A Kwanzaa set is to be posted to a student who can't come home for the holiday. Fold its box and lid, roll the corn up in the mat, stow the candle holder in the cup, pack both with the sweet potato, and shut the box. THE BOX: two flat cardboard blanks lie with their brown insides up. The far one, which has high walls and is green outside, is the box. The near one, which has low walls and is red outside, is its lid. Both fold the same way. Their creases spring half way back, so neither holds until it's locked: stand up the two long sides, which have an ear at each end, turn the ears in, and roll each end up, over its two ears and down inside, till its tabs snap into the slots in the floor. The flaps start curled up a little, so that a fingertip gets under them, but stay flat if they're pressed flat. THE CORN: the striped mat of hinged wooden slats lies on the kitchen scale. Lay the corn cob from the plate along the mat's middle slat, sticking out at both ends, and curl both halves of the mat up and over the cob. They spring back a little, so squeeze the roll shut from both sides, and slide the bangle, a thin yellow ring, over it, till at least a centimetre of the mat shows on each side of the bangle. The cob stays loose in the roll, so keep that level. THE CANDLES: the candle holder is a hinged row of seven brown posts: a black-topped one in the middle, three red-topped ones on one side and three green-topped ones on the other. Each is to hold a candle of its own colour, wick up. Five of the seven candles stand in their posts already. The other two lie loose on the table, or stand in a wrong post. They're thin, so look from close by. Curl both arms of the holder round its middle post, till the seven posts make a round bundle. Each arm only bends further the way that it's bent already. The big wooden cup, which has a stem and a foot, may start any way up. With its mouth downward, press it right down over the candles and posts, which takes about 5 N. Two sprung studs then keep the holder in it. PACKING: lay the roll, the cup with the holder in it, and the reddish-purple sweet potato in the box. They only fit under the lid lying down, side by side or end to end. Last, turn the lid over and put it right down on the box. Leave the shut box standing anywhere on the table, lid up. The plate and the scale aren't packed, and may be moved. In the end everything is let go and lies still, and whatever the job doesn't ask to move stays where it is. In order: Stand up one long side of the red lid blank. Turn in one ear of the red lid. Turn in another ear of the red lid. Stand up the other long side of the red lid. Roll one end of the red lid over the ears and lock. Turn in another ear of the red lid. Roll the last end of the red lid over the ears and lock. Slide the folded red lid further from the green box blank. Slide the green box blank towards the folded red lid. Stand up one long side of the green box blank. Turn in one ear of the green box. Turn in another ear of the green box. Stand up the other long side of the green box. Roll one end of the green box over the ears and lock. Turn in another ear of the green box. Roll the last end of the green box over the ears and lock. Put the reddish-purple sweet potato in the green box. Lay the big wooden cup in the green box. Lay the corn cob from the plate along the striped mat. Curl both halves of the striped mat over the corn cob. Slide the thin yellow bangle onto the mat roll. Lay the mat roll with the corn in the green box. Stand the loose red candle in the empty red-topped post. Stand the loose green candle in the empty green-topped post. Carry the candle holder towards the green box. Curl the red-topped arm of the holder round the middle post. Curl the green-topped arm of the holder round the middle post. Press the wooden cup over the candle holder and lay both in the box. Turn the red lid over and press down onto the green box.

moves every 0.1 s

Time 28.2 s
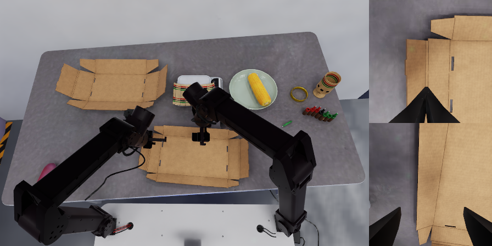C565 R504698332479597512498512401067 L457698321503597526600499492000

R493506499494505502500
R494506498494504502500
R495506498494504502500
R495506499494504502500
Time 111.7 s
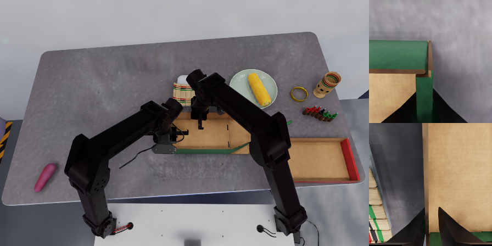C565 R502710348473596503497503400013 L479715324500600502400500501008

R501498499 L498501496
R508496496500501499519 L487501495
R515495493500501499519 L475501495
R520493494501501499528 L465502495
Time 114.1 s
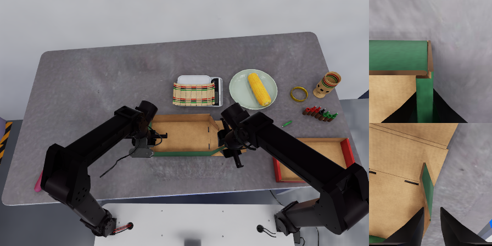C565 R526701309465594504526514405015 L459715322499600503400499500009

R503497480515481505488 L498502497
R503499482515481505493 L498502497
R501511491515481504492 L498502497
R499521499515482504500 L498502497
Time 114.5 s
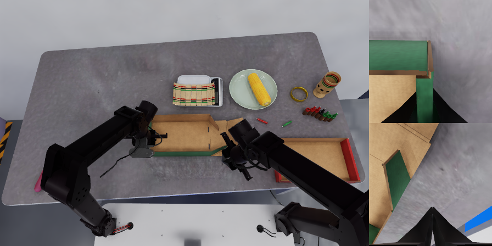C565 R528705300459591506547527416000 L459715322499600503400499500008

R498515517513486504500 L498502497
R498503532512489504500 L498502497
R497497539511492503500 L498502497
R496496538510493503500 L498502497
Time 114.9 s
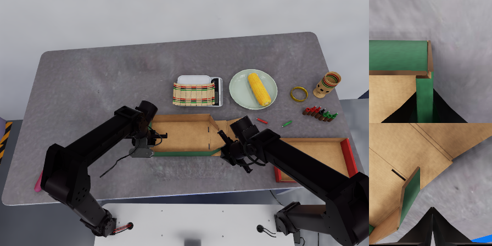C565 R527708307454589507557535425000 L459715322499600503400499500008

R493495535509493502500 L498502497
R490495534509493502500 L498502497
R502490529510491503500 L498502497
R515484526512488503500 L498502497
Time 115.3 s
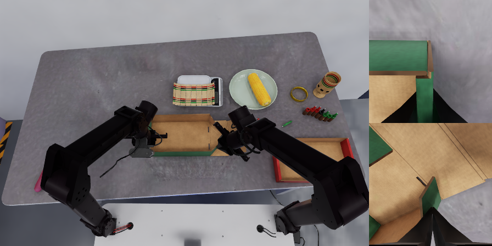C565 R524708314451587506562540432000 L459715322499600503400499500008

R528483522513486503500 L498501497
R535486518514484503500 L498502497
R529491513511487502500 L498502497
R529496514512486502500 L498502497
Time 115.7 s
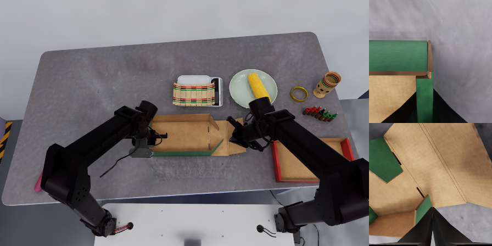C565 R536704320445584507570550449000 L459715322499600503400499500008

R532500516513484503500 L498501497
R530503514511486502500 L498502497
R530503514512486502500 L498502497
R533503515513484502500 L498501497
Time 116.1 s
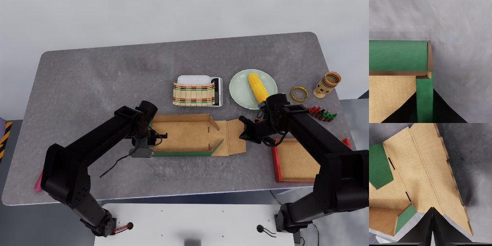C565 R547706324441580504574557465000 L459715322499600503400499500008

R529503514511486501500 L498501497
R521510513512484502500 L498502497
R517516514513482504500 L498501497
R507523514513484503500 L498501497
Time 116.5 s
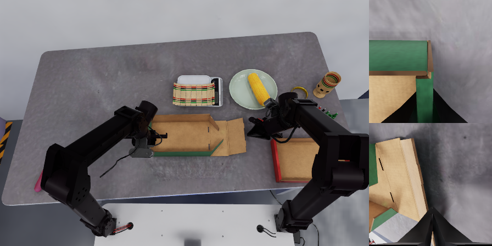C565 R554710327437578501576562482000 L459715322499600503400499500008

R496523513512486502500 L498501497
R486516512510492501500 L498501497
R484510510507497500500 L498501497
R485495509505500500500 L498501497
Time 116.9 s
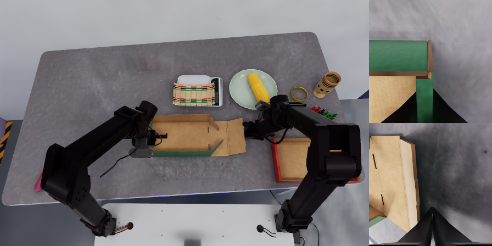C565 R550717328435576498576565497000 L459715322498600503400498500008

R488485509504501500500 L499501498
R489479507504501500500 L500501498
R489478506504501500500 L500501498
R488493505503501500500 L500501498
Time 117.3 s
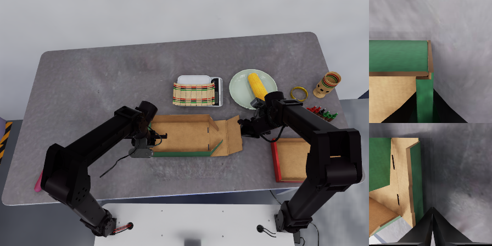C565 R544712328435576499576565497000 L459715322498600503400498500008

R487508506503501500500 L500501498
R484515507503501500500 L500501498
R482514510504501500500
R482499510505501500500
